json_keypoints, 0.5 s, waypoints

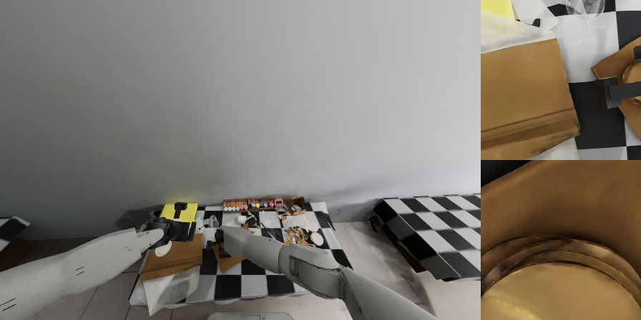R 439 148 25, 2 0 -100, 100 8 2, 75. L 409 304 364, 42 -2 -91, -7 -100 -1, 89. Base. Camera 156 60 973, 77 0 -64, 0 -100 0
{"right": {"points": [437.1, 148.1, 144.7, 391.8, 144.5, 23.8, 486.9, 151.7, 25.6]}, "left": {"points": [358.3, 306.6, 472.8, 405.3, 249.5, 363.6, 413.2, 358.5, 364.7]}, "base": [0.0, 0.0, 0.000]}

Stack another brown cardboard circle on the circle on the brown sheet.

{"right": {"points": [437.7, 147.4, 144.7, 391.8, 144.7, 24.8, 482.9, 151.4, 24.6]}, "left": {"points": [358.8, 306.7, 472.8, 405.5, 249.2, 363.7, 413.0, 358.2, 364.2]}, "base": [0.0, 0.0, 0.001]}
